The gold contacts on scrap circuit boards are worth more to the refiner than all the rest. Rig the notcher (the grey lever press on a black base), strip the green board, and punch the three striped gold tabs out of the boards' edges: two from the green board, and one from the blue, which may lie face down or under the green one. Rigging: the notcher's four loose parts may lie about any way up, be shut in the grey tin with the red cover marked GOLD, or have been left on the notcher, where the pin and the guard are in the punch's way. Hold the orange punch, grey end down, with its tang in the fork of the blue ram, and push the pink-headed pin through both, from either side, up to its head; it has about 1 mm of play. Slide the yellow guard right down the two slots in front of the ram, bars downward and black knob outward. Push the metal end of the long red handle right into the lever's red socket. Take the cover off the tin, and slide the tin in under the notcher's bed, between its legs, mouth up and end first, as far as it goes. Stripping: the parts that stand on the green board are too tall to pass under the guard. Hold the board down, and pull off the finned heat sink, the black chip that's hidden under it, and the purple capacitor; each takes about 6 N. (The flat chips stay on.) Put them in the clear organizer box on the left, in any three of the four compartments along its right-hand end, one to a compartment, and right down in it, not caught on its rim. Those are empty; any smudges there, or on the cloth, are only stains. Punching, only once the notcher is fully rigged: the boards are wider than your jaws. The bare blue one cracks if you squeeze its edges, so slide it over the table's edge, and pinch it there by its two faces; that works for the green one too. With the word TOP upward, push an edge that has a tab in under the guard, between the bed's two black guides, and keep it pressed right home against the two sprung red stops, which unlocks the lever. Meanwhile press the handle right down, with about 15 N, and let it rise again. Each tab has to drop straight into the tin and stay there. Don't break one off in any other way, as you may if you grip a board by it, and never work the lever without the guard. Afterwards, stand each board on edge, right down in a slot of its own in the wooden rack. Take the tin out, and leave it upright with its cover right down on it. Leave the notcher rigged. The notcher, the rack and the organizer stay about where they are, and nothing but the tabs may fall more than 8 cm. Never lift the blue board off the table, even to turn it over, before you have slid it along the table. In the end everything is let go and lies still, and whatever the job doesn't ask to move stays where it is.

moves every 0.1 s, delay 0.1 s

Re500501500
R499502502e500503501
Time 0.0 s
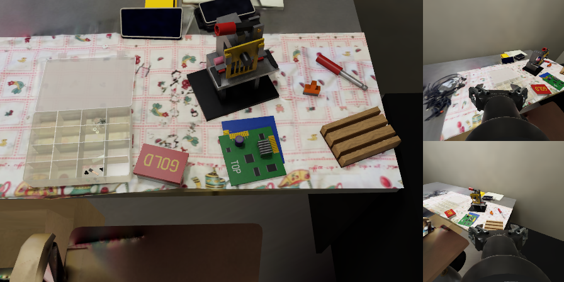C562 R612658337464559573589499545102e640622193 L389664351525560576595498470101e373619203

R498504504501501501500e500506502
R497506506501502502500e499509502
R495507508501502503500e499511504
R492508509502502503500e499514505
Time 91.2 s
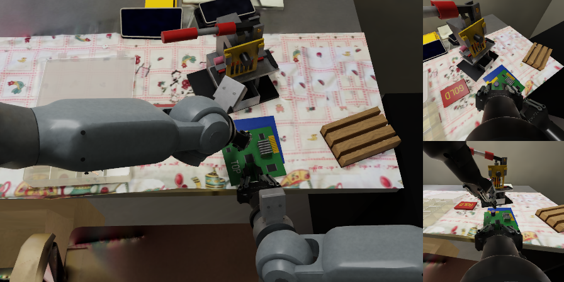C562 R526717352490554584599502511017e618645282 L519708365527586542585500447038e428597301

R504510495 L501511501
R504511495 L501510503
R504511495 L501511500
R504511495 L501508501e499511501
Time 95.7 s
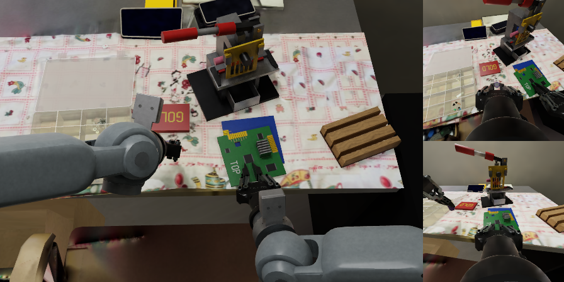C562 R526717352489553584599502511016e618645282 L479704356510586550598499482019e401595284

R505511494 L467498491500491499490
R505511494 L466498492500490500490
R505511495 L471498492499492500490
R505511495 L482497496500495500490
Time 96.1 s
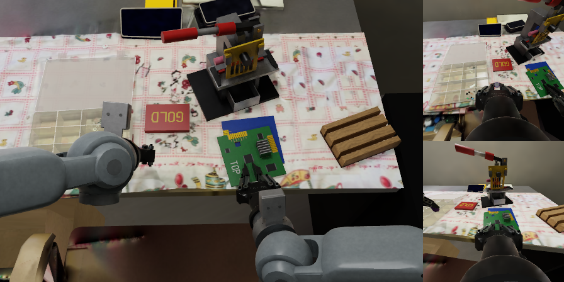C562 R526717352489553584599502511016e618645282 L465704353503586550600499495019e394595277

R505511494 L485497498501496500490
R505511494 L485498497500496499490
R505511495 L484498498500496500490
R505511495 L488498498500496500490
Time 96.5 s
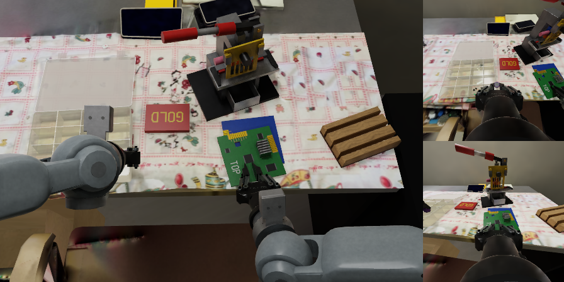C562 R526717352489553584599502511016e618645282 L458704351500587550600499501019e390595273

R505511494 L491498498500497500490
R505511494 L492497499501498500490
R505511495 L493497500501498499490
R505511495 L493498500500498499490
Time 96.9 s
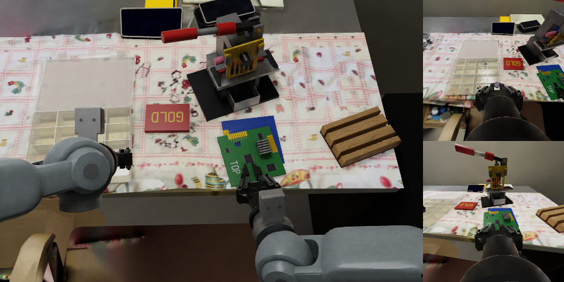C562 R526717352489553584599502511016e618645282 L454704350498587550600500505019e389595271

R505511494 L493497500500498500490
R505511494 L494498500
R505511495 L497498501
R505511495 L499498502
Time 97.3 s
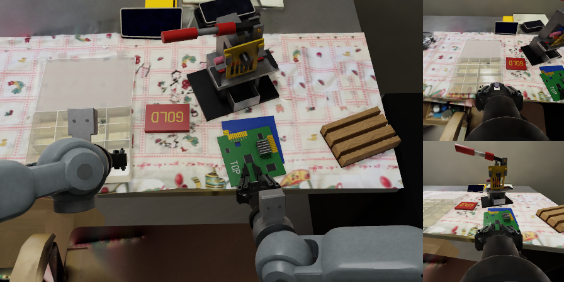C562 R526717352489553584599502511016e618645282 L451704349497587549600500507019e388595269

R505511494 L500497502
R505511494 L501497502
R505511495 L501497502
R505511495 L501498502
R505511494 L501498502
R505511494 L501498502
R505511495 L501498502
R505511495 L501498502
R505511494 L501498502
R505511494 L500498502
R505511495 L500498502
R505511495
R505511494
R505511494
R505511495
R505511495
R505511494
R505511494
R505511494 L500505499
R505511495 L500510498500499500490
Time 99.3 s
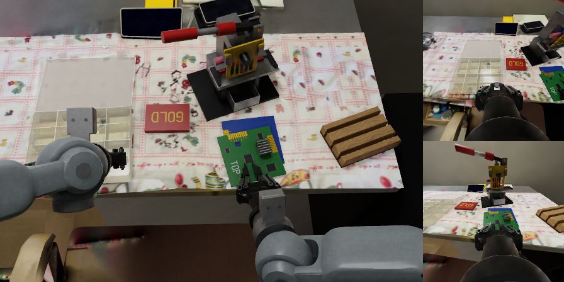C562 R526717352489553584599502511016e618645282 L451704350497587550600499507019e387595269

R505511495 L500515497
R505511494 L501516497
R505511494 L500511498
R505511494 L500510498
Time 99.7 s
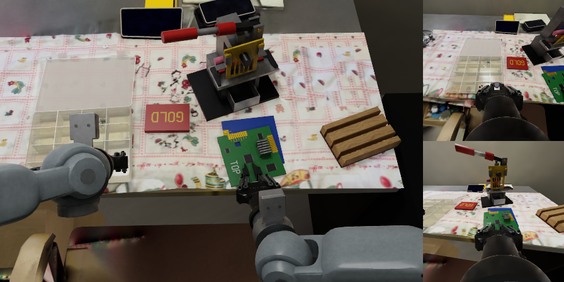C562 R526717352489553584599502511016e618645282 L451708350497587550600499508019e388597270

R505511494 L500511499
R505511495 L500512498
R505511495 L500507498
R505511494 L500507498
